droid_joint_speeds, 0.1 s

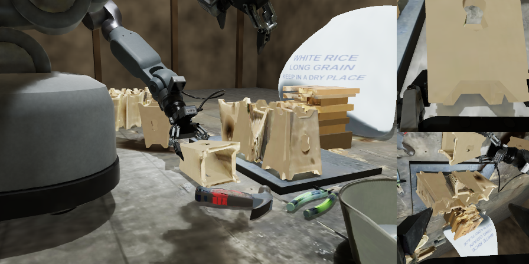R joints 1 -17 -80 121 -96 15 24, 259 -273 340, 36 62 -69, -36 78 51, 99. L joints 44 -56 44 -73 -13 -4 25, 274 -38 40, 7 -76 -65, -100 -9 0, 78. Camera -80 -835 298, 40 89 -21, 91 -41 0

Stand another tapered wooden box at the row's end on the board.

[0.00, 0.00, 0.00, 0.00, 0.00, 0.00, 0.00, 0.02, -0.02, -0.01, 0.01, 0.01, 0.01, -0.01, 0.03, 0.63]
